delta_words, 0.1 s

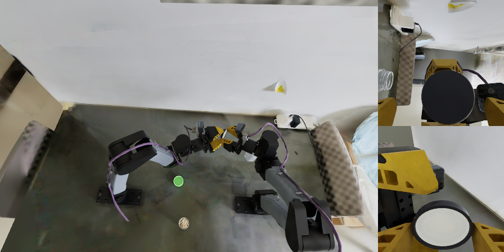R 163 747 362, -82 17 54, 55 0 83, 48. L 140 754 358, 94 -7 35, -12 -99 11, 77. Camera 930, 0 88 48, 100 0 0

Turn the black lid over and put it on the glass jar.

R tipaway 0 close 10 L right 9 up 7 away 7 ccw 1 close 1
